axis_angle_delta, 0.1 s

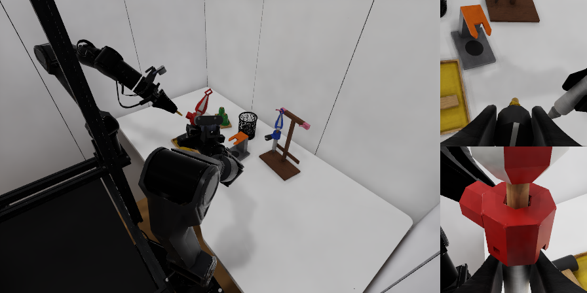R 201 -5 259, 14 99 -6, 95 -15 -29, 18. L 189 89 290, 57 -48 -67, -36 -88 32, 22. Camera -83 -512 696, 46 59 -67, 79 -61 0

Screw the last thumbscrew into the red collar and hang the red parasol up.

right position: -0.5 -0.3 0.2; rotation: -0.18 0.94 -0.31 1.5; gripper: 0.0
left position: -1.4 -0.7 1.8; rotation: -0.63 -0.56 -0.54 6.2; gripper: 0.0
